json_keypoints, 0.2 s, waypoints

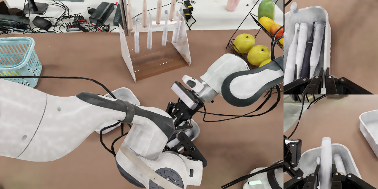R 206 -174 114, -39 64 -66, 90 42 -13, 24. L 114 -194 62, 45 -21 -87, -78 -56 -27, 8. Camera -111 -69 769, 59 -1 -80, -2 -100 0
{"right": {"points": [253.1, -251.1, 192.8, 186.0, -183.6, 116.5, 225.6, -165.3, 110.6]}, "left": {"points": [60.1, -168.4, 166.2, 103.1, -201.9, 58.5, 124.8, -186.2, 65.9]}}

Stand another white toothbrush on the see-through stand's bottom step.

{"right": {"points": [253.1, -253.6, 194.2, 197.1, -181.9, 115.2, 215.1, -173.6, 112.6]}, "left": {"points": [59.9, -168.3, 166.1, 106.3, -199.7, 59.5, 121.9, -188.4, 64.9]}}
